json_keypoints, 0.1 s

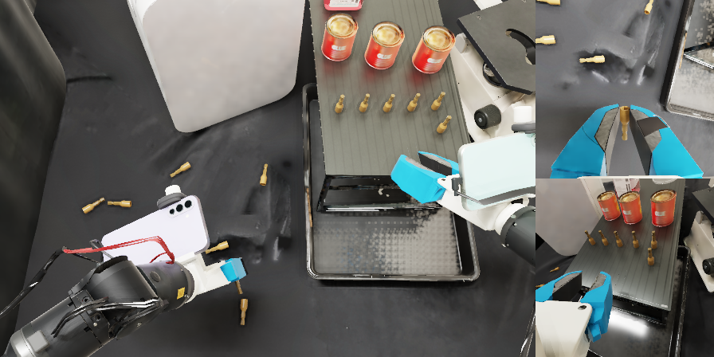R 364 -250 222, 73 36 -58, 25 -93 -25, 26. L 216 26 121, 30 -31 -90, 24 -89 38, 11. Camera 47 -20 886, 40 -1 -92, 1 -100 2
{"right": {"points": [276.3, -292.8, 292.3, 358.2, -228.5, 228.2, 369.9, -271.8, 216.5]}, "left": {"points": [179.7, 63.0, 229.2, 219.7, 12.7, 126.7, 212.3, 40.2, 114.9]}}

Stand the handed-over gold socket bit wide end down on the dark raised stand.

{"right": {"points": [263.1, -273.7, 289.2, 340.3, -201.4, 227.8, 353.6, -244.2, 212.3]}, "left": {"points": [193.4, 61.4, 248.2, 243.0, 5.4, 153.9, 237.3, 21.5, 143.4]}}
